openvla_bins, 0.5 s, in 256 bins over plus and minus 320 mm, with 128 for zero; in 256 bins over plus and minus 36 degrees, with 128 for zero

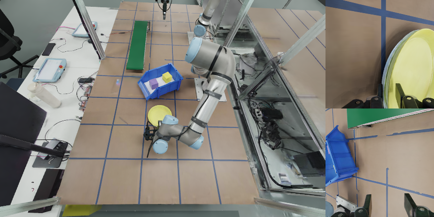R 15 -826 1173, -4 93 36, -2 -36 93, 50. L -21 129 945, -3 -20 98, 3 -98 -20, 22. Camera 917, 4 -48 -88

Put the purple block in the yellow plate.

128 128 128 128 128 128 145 128 109 100 102 137 147 215
